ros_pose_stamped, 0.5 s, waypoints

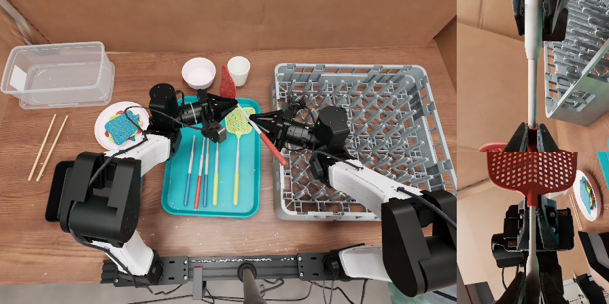R 359 -34 217, 39 92 -9, -34 5 -94, 8. L 418 17 199, 29 -95 -8, -31 -1 -95, 8. Camera 70 35 793, 33 0 -94, -2 -100 -1
right_pose: {position: {x: 0.3586, y: -0.0339, z: 0.2174}, orientation: {x: -0.689, y: 0.266, z: -0.021, w: 0.674}}
right_gripper: {position: 0.0083}
left_pose: {position: {x: 0.4176, y: 0.0169, z: 0.1989}, orientation: {x: 0.217, y: -0.703, z: 0.678, w: 0.001}}
left_gripper: {position: 0.0083}

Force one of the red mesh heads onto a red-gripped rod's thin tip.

right_pose: {position: {x: 0.3568, y: -0.0339, z: 0.2163}, orientation: {x: -0.690, y: 0.263, z: -0.016, w: 0.674}}
right_gripper: {position: 0.0000}
left_pose: {position: {x: 0.4123, y: 0.0124, z: 0.2001}, orientation: {x: 0.208, y: -0.704, z: 0.679, w: 0.011}}
left_gripper: {position: 0.0296}
